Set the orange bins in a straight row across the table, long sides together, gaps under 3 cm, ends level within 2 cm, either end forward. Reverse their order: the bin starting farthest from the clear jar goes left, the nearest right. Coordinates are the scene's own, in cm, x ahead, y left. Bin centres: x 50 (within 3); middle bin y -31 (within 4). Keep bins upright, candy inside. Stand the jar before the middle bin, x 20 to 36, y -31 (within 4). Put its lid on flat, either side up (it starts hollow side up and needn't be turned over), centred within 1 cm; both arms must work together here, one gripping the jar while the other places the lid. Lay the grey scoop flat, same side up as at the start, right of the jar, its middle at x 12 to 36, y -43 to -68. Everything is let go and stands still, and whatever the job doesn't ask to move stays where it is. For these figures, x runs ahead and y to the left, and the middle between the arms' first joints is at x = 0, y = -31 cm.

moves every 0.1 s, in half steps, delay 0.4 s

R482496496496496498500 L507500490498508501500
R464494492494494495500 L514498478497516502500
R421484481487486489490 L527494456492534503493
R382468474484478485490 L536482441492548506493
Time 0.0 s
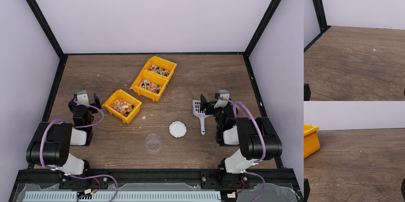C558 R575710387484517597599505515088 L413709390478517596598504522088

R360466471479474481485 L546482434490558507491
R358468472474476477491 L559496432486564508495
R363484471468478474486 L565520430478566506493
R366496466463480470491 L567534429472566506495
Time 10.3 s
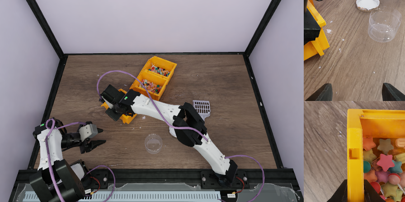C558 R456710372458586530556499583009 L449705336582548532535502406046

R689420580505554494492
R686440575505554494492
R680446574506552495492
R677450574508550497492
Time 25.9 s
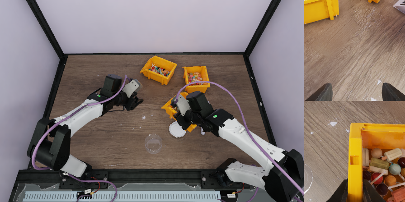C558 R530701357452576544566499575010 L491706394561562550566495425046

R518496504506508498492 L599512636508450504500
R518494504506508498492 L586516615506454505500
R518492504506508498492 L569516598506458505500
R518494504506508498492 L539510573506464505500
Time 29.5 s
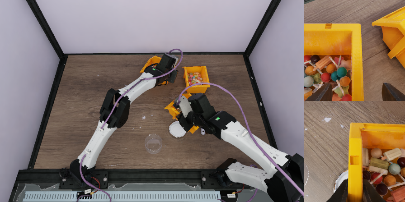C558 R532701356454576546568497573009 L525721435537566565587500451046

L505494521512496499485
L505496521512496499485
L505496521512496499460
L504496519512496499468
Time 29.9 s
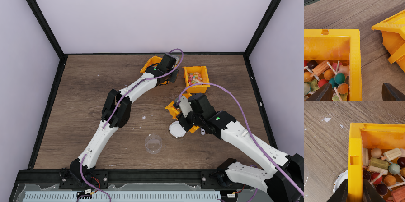C558 R532701356455576546568497573009 L526722436537566566587500451046

L504496519512496499484
L506496518510496497491
L506496518510496497491
L506496518510496497491
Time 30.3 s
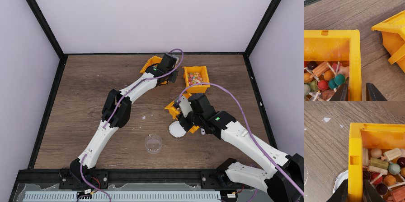C558 R532701356455576547569496573009 L526722436537566566587501451010

L506496518510496497491
L506496518510496497491
L506496518510496497491
L506496518510496497491
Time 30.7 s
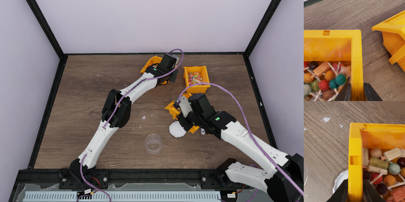C558 R532701357455576547569496573009 L526722436537566566587501451010

L505496516510496497491
L505496514508496497491
L504498509506498498491
L503498508506498498491
L503498508
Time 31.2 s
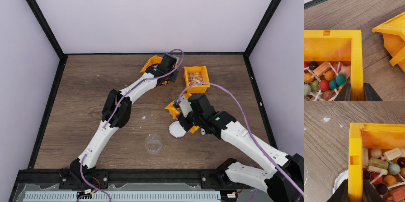C558 R532701357455576547569496573009 L526721437537564567587501451010

L503498508
L503498508
L503498508
L502498506
L502498506
L502500506
L502498506
L503498508
L493500498503504498491
L483500487503510498491
L463502470502520499491
L449504451497530502491
L426506435494542505491
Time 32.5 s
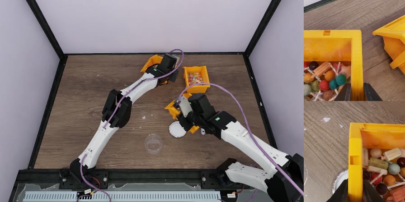C558 R532701357455576547568496573009 L527721437537563568587502451010

L405508431492548506491
L392506430495552506491
L389506430495554506491
L392506430496556505491
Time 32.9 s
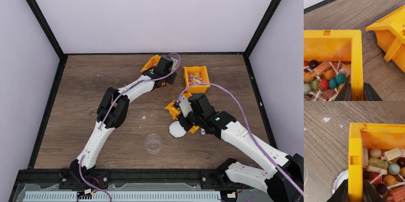C558 R532701357455576547568496573009 L523721430548561563579502438010

L397506427497560502491
L400504424497562502491
L397506419498562504491
L393506417496564505491
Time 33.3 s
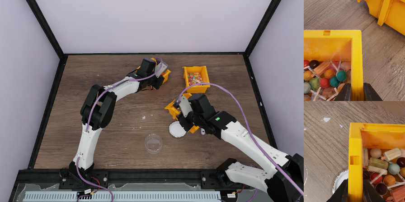C558 R532701357455576547568496573009 L510721423560562551564501423010

L391506411494564505491
L388506408494562505491
L390506407492558503491
L398506411491548504491
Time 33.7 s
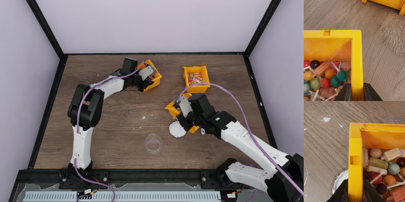C558 R532701357455576547568496573009 L495721416573561532538503408010

L410504417491540504491
L430504425490532503491
L446504433488526501491
L459502441490520500491
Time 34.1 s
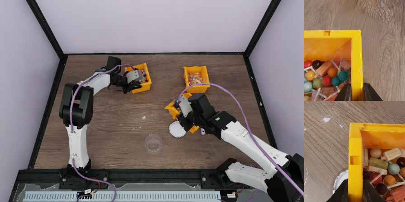C558 R532701357455576547568496573009 L481721409577562515515505401010

L466502450489516498491
L476500460489510498526
L484500467489506498526
L488502474489504498522
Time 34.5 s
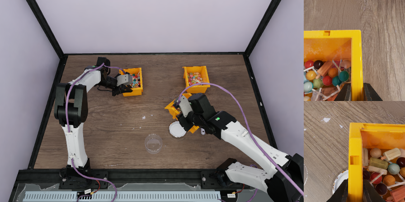C558 R532701357455576547568496573009 L474721404577563507505506400010

L491502477489502498500
L490502480489500498500
L490500480489498498500
L491500481489498498500
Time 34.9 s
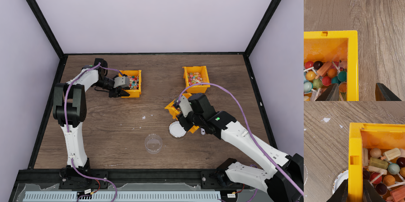C558 R532701357455576547568496573009 L472721401578563504500506400034

L491500481487498499500
L491500481487498499500
L490500480487498499500
L491502481487498499500
L491500481487498499500
L491500481487498499500
L491500481489498498500
L490500480487498499500
L491500481487498499500
L491502481487498499500
L491500481487498499500
L491500481487498499500
L491500481489498498500
R490496517500506500492 L490482480489498498500
R481490531500512500492 L489462481487498499500
R459490572500524500492 L489420481487498499500
R439488606500534503492 L487380485492498499500
R425498631501544504492 L493376450492504493540
R425504641504550505492 L501386410491510487540
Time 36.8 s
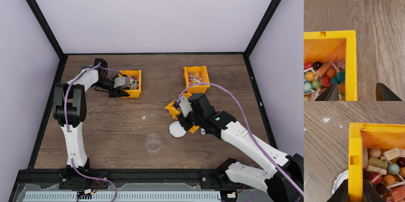C558 R532701359457576548570495571009 L472720400578563502499504400034

R428512646504554505492 L516424355487518479538
R431516647505556504492 L529454323488524469515
R436522646505556504492 L541482302487528465509
R439528641504556502492 L547492307489528461500
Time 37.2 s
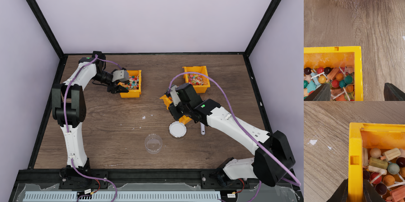C558 R522701374465577553579495561009 L472708400578563502498505400073

R445540634501554502492 L554502320496528461500
R451550627500552500492 L552510331501526460500
R467564598496546495492 L544538357504518465500
R483574575492540493492 L538562378505512469500
